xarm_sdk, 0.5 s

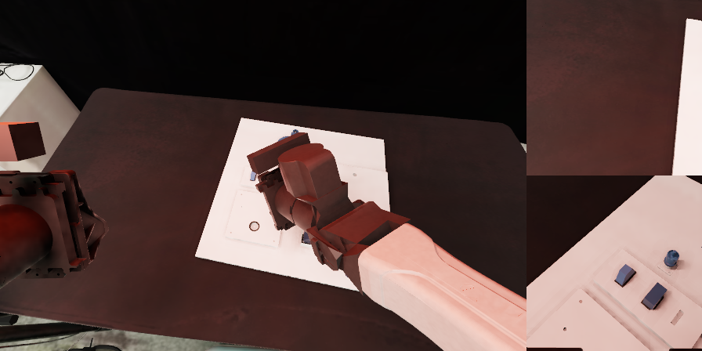R 442 12 63, 63 39 -67, 51 -86 -1, 10. L 335 254 213, 74 3 -67, 3 -100 -1, 23. Camera 225 38 528, 53 0 -85, 1 -100 1
right.set_servo_cartesian([442.1, 11.8, 62.7, -179.0, -47.8, 30.1])
right.set_gripper_position(110)
left.set_servo_cartesian([335.3, 253.6, 213.0, -179.5, -47.7, 1.2])
left.set_gripper_position(268)

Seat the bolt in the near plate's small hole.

right.set_servo_cartesian([443.8, 11.7, 54.3, -179.6, -47.5, 30.2])
right.set_gripper_position(0)
left.set_gripper_position(269)
